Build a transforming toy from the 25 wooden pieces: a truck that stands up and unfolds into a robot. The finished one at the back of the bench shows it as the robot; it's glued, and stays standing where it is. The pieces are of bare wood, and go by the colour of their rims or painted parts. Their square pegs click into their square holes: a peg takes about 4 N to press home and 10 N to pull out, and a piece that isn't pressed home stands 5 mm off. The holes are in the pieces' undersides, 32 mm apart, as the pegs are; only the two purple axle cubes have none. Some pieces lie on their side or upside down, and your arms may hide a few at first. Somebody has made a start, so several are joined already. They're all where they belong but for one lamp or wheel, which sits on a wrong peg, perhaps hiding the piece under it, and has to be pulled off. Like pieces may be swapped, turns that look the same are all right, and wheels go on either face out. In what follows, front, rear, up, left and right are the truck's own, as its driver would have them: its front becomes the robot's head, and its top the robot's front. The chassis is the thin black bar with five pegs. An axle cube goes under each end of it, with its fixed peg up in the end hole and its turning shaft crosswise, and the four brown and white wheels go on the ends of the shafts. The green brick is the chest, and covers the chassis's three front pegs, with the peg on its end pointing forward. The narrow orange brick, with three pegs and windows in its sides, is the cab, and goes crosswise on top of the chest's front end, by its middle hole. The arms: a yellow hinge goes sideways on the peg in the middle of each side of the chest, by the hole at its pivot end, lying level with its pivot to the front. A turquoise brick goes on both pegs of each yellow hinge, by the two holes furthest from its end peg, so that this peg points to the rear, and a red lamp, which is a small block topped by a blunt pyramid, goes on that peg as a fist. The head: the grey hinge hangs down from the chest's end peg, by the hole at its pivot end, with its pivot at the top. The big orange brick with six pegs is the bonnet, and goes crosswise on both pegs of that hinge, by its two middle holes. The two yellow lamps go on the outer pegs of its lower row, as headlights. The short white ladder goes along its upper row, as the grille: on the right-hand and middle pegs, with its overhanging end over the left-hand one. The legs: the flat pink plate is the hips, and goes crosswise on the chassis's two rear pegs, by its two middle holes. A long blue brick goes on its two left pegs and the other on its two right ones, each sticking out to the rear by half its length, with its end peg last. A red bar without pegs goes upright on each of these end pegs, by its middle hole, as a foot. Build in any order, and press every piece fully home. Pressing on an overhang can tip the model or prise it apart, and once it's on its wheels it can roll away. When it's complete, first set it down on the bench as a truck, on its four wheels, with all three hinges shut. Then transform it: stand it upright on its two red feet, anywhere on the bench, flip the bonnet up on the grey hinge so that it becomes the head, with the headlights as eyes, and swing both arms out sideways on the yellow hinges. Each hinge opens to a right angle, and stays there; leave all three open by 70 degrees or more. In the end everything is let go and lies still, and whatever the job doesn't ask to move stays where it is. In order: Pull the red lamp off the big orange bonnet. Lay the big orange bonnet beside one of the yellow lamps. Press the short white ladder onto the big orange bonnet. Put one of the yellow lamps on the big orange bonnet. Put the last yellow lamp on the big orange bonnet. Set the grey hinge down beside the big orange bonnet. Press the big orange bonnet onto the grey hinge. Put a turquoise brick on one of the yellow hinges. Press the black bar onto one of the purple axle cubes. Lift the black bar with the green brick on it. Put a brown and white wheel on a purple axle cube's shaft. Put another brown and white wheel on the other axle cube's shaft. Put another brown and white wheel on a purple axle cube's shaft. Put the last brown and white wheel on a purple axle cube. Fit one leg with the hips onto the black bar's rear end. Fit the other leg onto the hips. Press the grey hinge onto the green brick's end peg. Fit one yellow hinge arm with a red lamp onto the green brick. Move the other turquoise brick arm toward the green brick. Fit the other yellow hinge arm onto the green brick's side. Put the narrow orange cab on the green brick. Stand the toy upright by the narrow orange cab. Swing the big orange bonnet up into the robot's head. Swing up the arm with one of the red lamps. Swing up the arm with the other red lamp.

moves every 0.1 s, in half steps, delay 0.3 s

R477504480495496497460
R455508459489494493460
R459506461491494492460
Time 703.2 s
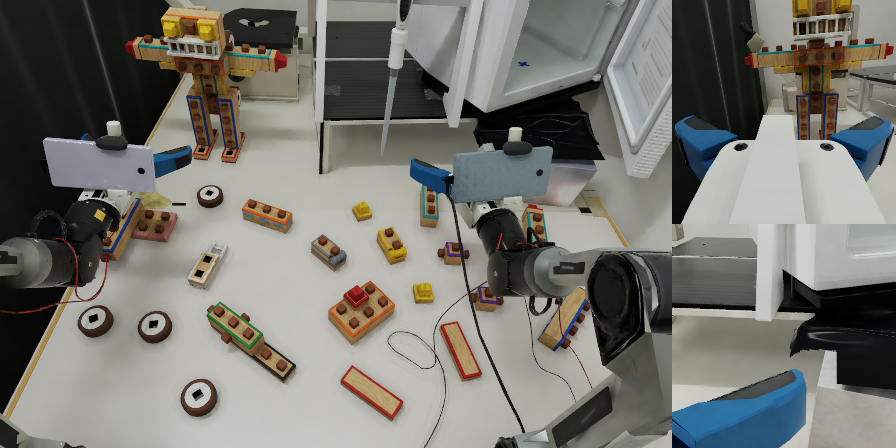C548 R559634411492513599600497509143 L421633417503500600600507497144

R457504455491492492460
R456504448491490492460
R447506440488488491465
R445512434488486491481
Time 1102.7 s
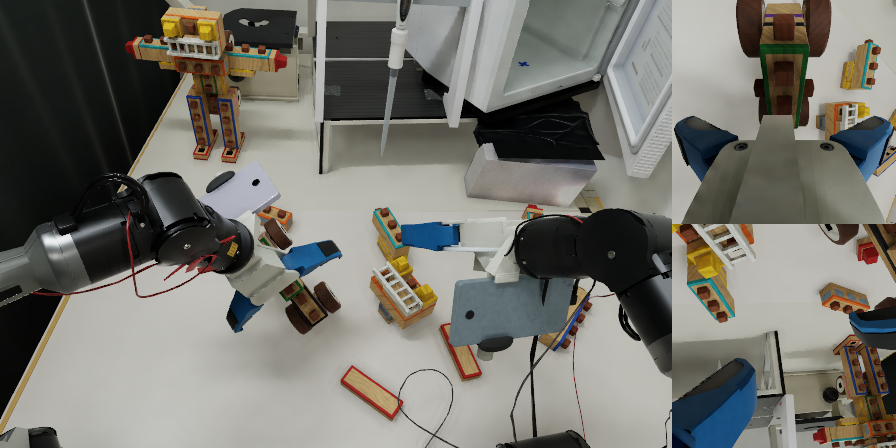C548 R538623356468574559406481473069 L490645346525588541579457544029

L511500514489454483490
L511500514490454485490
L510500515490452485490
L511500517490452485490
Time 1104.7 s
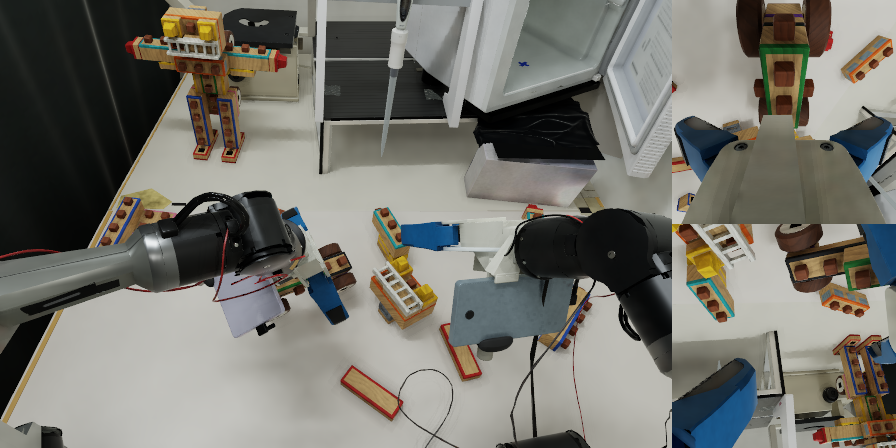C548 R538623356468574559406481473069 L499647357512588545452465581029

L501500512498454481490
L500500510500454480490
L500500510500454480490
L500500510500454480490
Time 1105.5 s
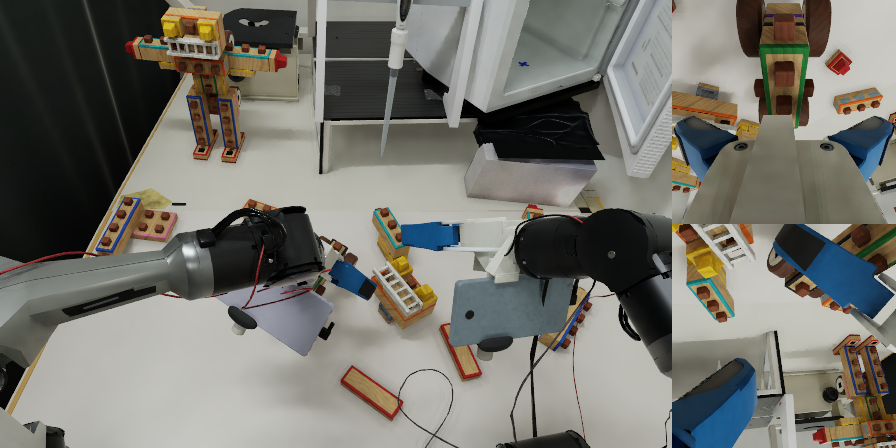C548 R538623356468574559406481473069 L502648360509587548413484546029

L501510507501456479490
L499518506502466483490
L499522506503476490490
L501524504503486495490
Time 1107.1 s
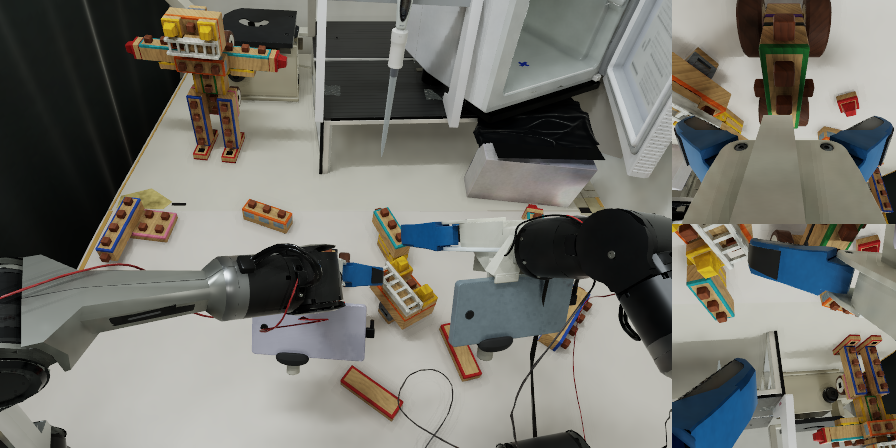C548 R538623356468574559406481473069 L503657360508586551400505507029

hold
hold
hold
hold
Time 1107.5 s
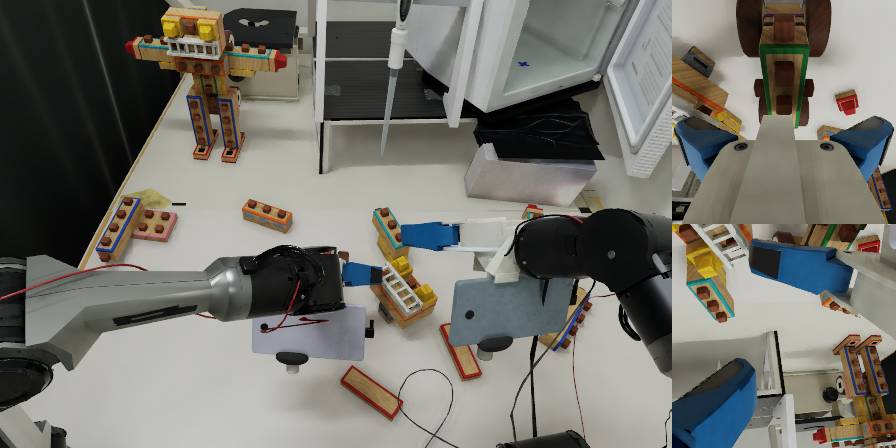C548 R538623356468574559406481473069 L503657361507585552400504507029

R516522508494504492485 L499500498501500502525
R534546514486508486485 L499500498501500502525
R551562516481510482493 L497482500501500502520
R561572516477512477500 L496468498
R555566512480510478500 L496460498
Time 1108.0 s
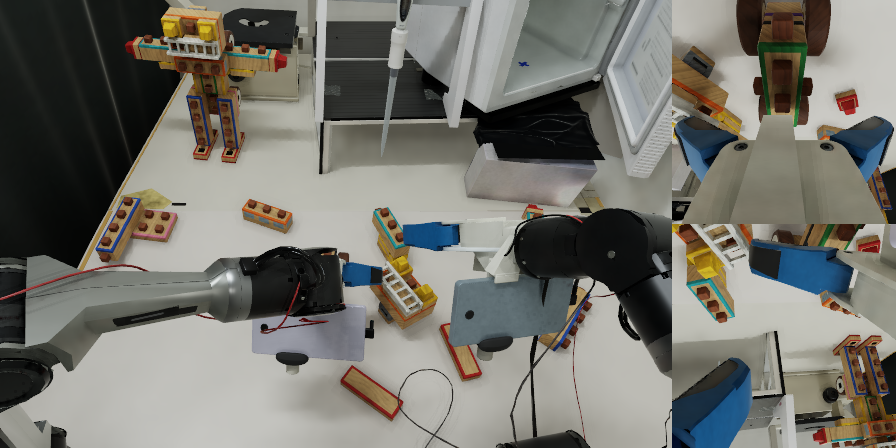C548 R538623356468574559406481473061 L503657361507585552400504507033

R558568505480508478500 L478448497500502503500
R562570502477510477500 L460442498501506504500
R558564500478508479500 L453444499501506504500
R556562497478506479500 L442460510498504507500
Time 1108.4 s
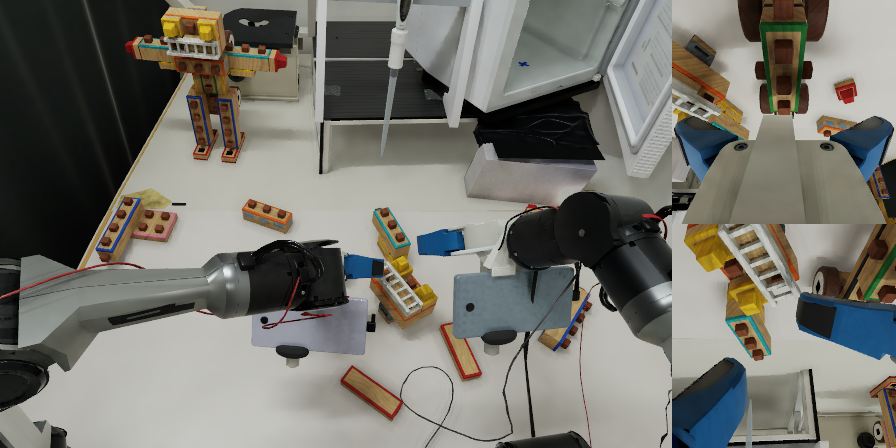C548 R547635359481584551402489481055 L503652362507584554400503508053

R554562491477506480500 L426478520494502512500
R551562488477506480500 L420488525493502513500
R544562481474504483500 L417502527490502513500
R537560473472500484500 L418514529486502511500
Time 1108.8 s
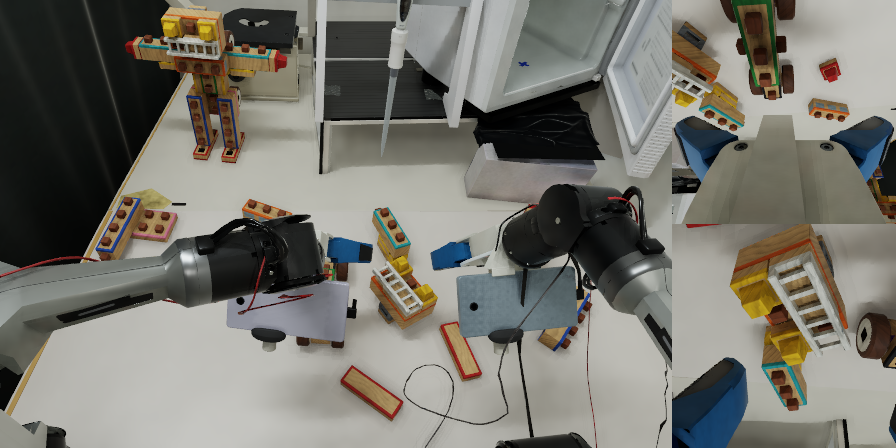C548 R555645359491591541401497485055 L496643364507583556401500512053

R532558470470498485500 L419522530483500511500
R520554461469496489500 L422528531482500509500
R509550457468494492500 L421528529482500506500
R503546455467492493500 L424528529481500505500
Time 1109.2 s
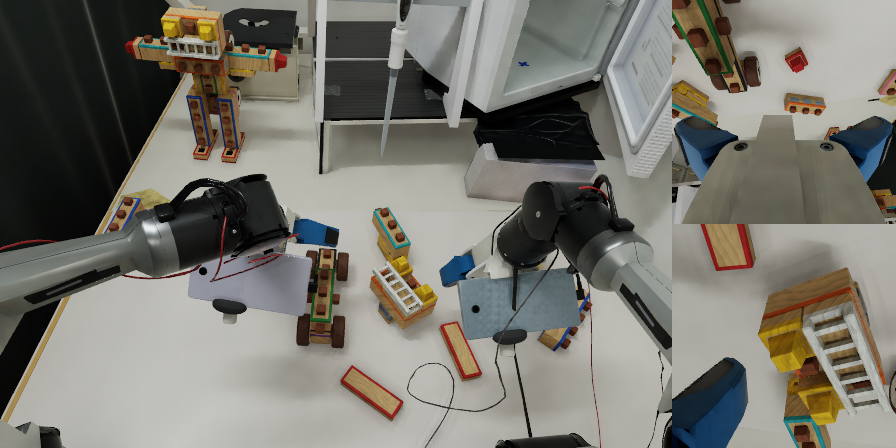C548 R560654358499596529401503486055 L483642370501585553401494512053

R490536452468490498500 L424528527482500504500
R477528452471486502500 L426528525483502501500
R467520455474486505500 L426526525484502500500
R472512468481490505500 L429524526485502497500
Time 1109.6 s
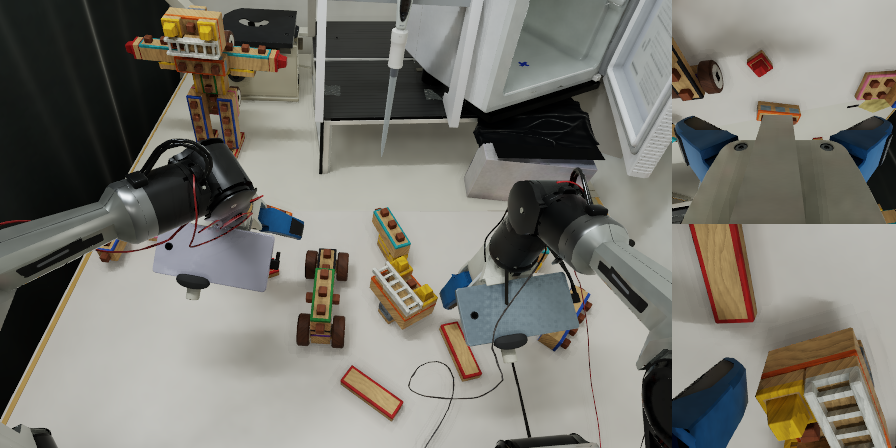C548 R561663352502599514401504484055 L469646376496589545401489512053

R484504480488494501500 L431522526488502494500
R494498489494496499500 L434520526489502493500
R498496494 L434518526491502492500
R498496494 L433516525493502491500
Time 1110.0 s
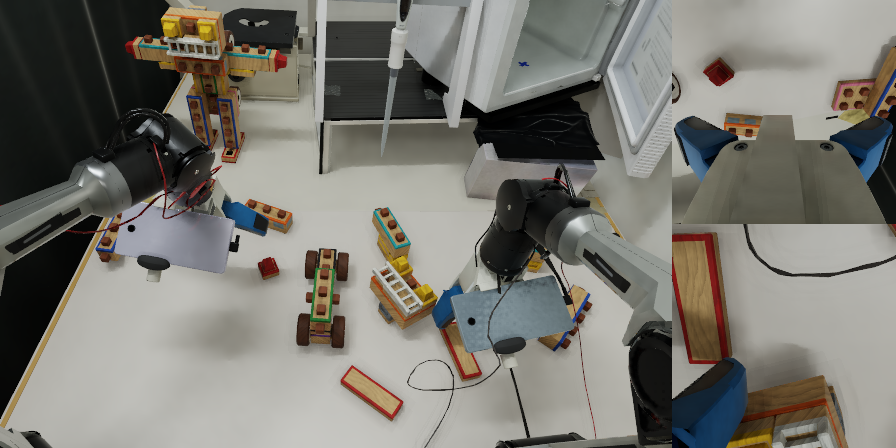C548 R558667347499600502403500478055 L454650380493593536401488512053

R498496494 L433516525493502491500
R499498493 L432514523494502489500
R502498496 L430512522497502490500
L430514522499502488500
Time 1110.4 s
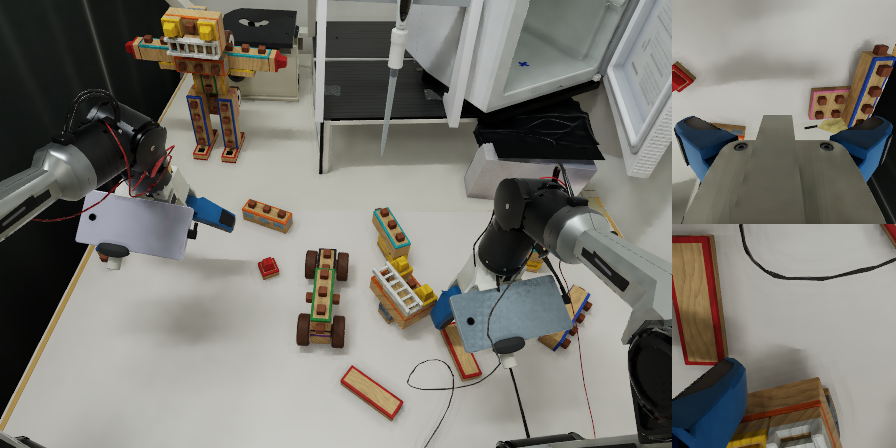C548 R558667346499600502403500477055 L442653383494595531401490512053

L429512520501502489500
L432510518501502489500
L441508516503500490500
L456506515503500490500
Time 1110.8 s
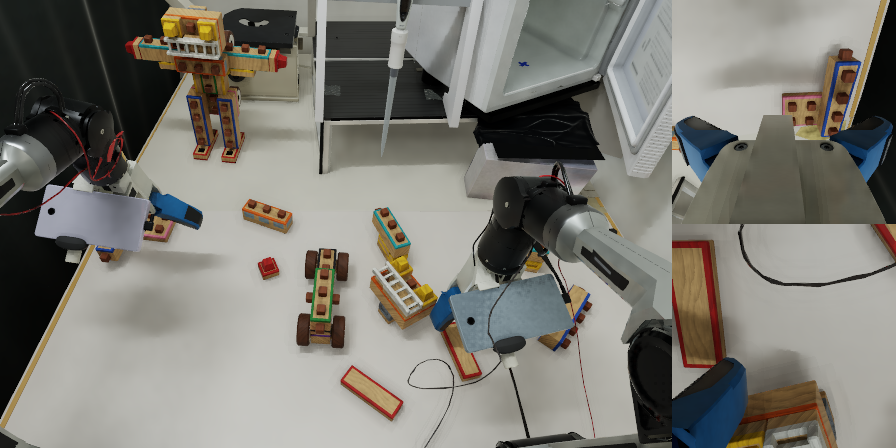C548 R557666346499600500403499476055 L426655386498596527401494513053

L466504514504500492500
L473502514504500492500
L477500513505500493500
L483500514505500493500
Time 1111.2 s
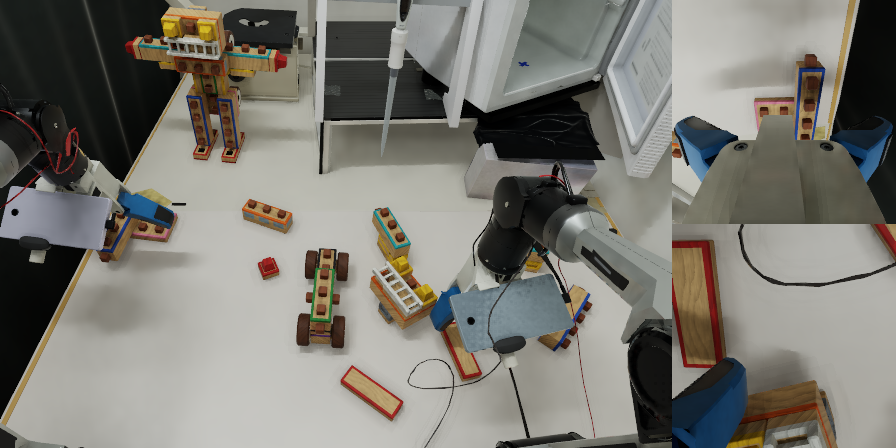C548 R557666346499600500403499476055 L416657386501596527401497513053

L487500513505500493500
L490500513505500493500
L490500513505498493500
L490500513505498493500
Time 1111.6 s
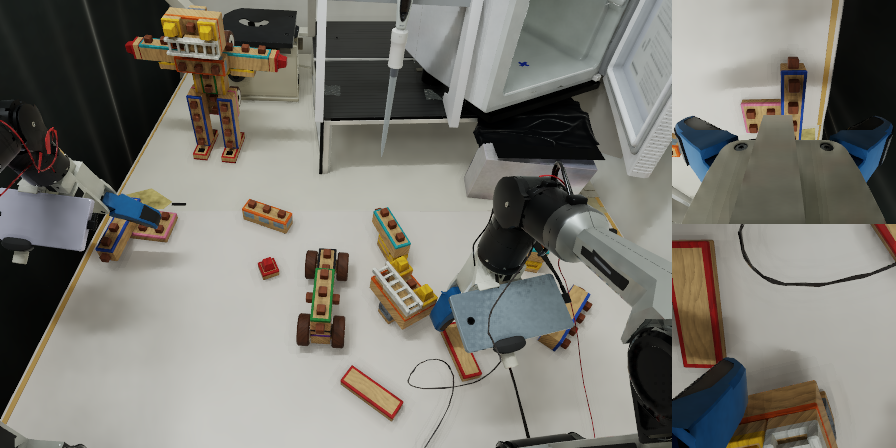C548 R557666346499600500403499476055 L410657386502596527401498513053

L491500512505498493500
L497500512503500495500
L503500513503500495500
L507500512503500495500
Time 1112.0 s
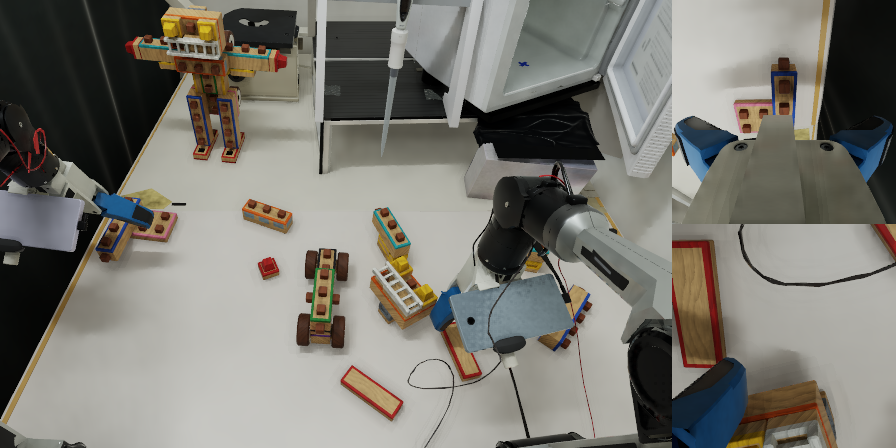C548 R557666346499600500403499476055 L407657386503596528401499513053

L507498512503498495500
L507498512503498495500
L507498512503498495500
L506498511
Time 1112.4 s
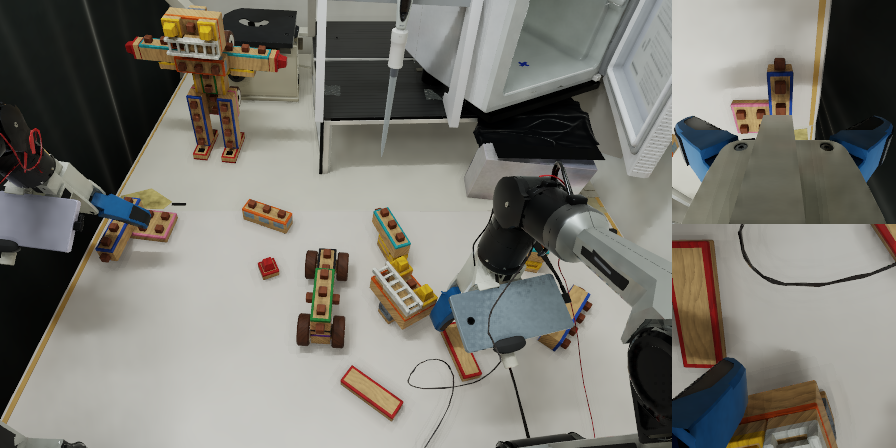C548 R557666346499600500403499476055 L406657386503596528401499513053

L503498508
hold
hold
hold
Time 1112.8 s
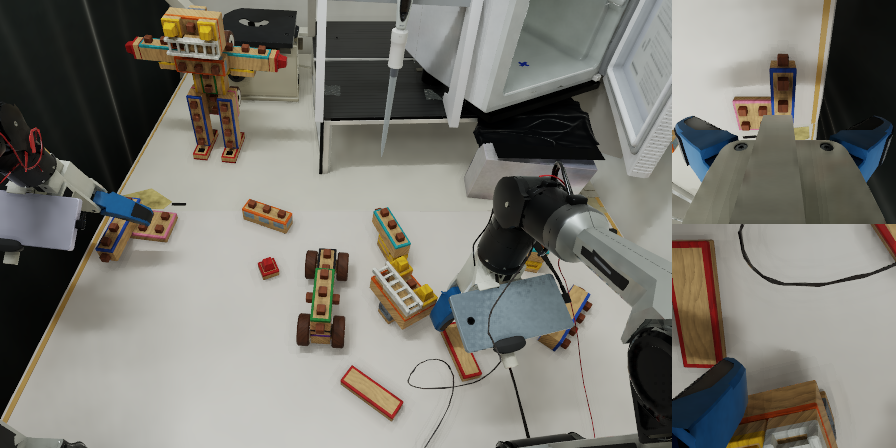C548 R557666346499600500403499476055 L407657387505596529401501512053

hold
R498514501 L500520503
R498526501500500503500 L499534506
R500528503 L499540506
R497530502 L503542500
R497528502 L502536499
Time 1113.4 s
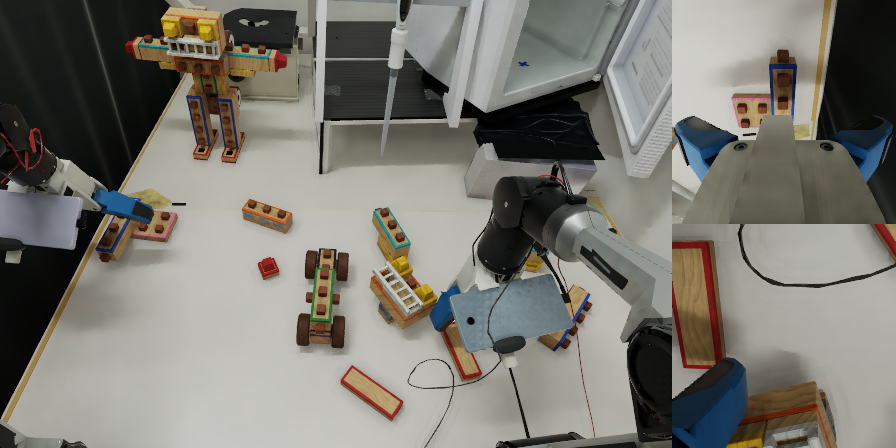C548 R557667345499600499403499476055 L407658389505595530401501512053

R498526501 L503532498
R497522500 L502528496
R496520501 L503526495
R496520501 L503526495
